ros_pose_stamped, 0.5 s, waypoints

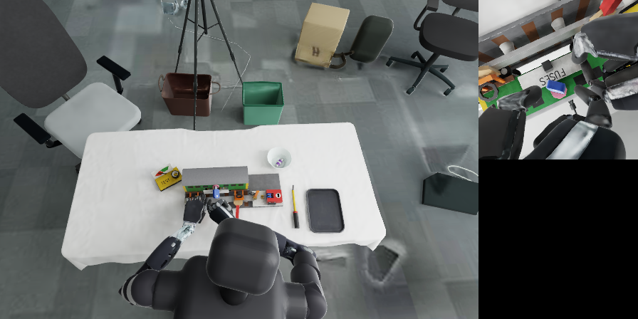R 346 94 107, 87 30 -40, -11 90 42, 40, tips 17 11 127, 21 80 147, 6 39 86, -11 34 83, -29 33 81. L 372 149 78, 83 -8 -55, 56 7 83, 0, tips -35 22 127, -30 57 142, -11 34 85, 6 36 82, 22 39 80. Camera -10 -12 1197, 46 2 -89, 7 -100 2
right_pose: {position: {x: 0.3458, y: 0.0941, z: 0.1073}, orientation: {x: 0.063, y: 0.834, z: 0.216, w: 0.504}}
right_gripper: {position: 0.0405}
right_thumb: {thumb_x: 0.0175, thumb_y: 0.0106, thumb_z: 0.1272}
right_index: {index_x: 0.0212, index_y: 0.0797, index_z: 0.1475}
right_middle: {middle_x: 0.0058, middle_y: 0.0385, middle_z: 0.0864}
right_ring: {ring_x: -0.0113, ring_y: 0.0344, ring_z: 0.0828}
right_little: {little_x: -0.0285, little_y: 0.0326, little_z: 0.0807}
left_pose: {position: {x: 0.3716, y: 0.1487, z: 0.0780}, orientation: {x: 0.615, y: 0.631, z: 0.298, w: 0.368}}
left_gripper: {position: 0.0000}
left_thumb: {thumb_x: -0.0346, thumb_y: 0.0223, thumb_z: 0.1275}
left_index: {index_x: -0.0300, index_y: 0.0569, index_z: 0.1415}
left_middle: {middle_x: -0.0115, middle_y: 0.0343, middle_z: 0.0846}
left_ring: {ring_x: 0.0061, ring_y: 0.0362, ring_z: 0.0825}
left_little: {little_x: 0.0220, little_y: 0.0385, little_z: 0.0796}

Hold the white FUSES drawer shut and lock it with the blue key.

right_pose: {position: {x: 0.3486, y: 0.0948, z: 0.1072}, orientation: {x: 0.065, y: 0.823, z: 0.249, w: 0.507}}
right_gripper: {position: 0.0487}
right_thumb: {thumb_x: 0.0175, thumb_y: 0.0111, thumb_z: 0.1272}
right_index: {index_x: 0.0211, index_y: 0.0792, index_z: 0.1475}
left_pose: {position: {x: 0.3739, y: 0.1461, z: 0.0758}, orientation: {x: 0.616, y: 0.630, z: 0.297, w: 0.369}}
left_index: {index_x: -0.0300, index_y: 0.0568, index_z: 0.1415}
left_ring: {ring_x: 0.0061, ring_y: 0.0362, ring_z: 0.0823}
